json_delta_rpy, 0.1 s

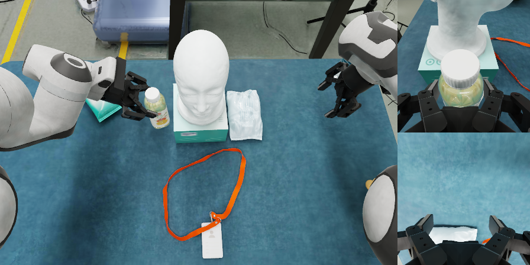R 623 -359 145, -3 30 -95, -100 -8 0, 83. L 611 138 131, 5 -76 -65, -100 -6 -1, 62. Camera 198 -9 861, 40 1 -91, 3 -100 0

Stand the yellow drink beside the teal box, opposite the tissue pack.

{"left": {"position": {"x": 0.0, "y": 0.0, "z": -1.7}, "rotation": {"roll": -0.1, "pitch": 0.1, "yaw": -0.2}, "grip": 0.27}}
